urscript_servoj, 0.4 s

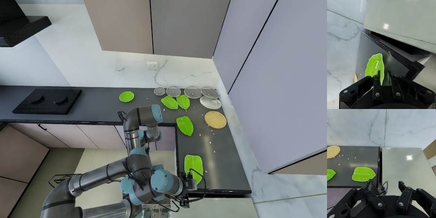R joints -72 -54 -113 -76 82 -165, 376 -239 344, 47 1 -88, 2 -100 0, 88. L joints 13 -79 123 -114 -43 154, 410 -128 43, 67 39 -64, -55 -32 -77, 26. Camera 246 -344 1153, -2 64 -77, 100 3 0
servoj([-1.2511, -0.9396, -1.9719, -1.3312, 1.4318, -2.8735]) # right
rq_move(0) # right
servoj([0.2244, -1.3801, 2.1448, -1.9886, -0.7453, 2.6878]) # left
rq_move(178) # left

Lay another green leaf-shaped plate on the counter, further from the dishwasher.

servoj([0.2125, -1.4353, 2.1069, -1.8865, -0.7498, 2.6715]) # left
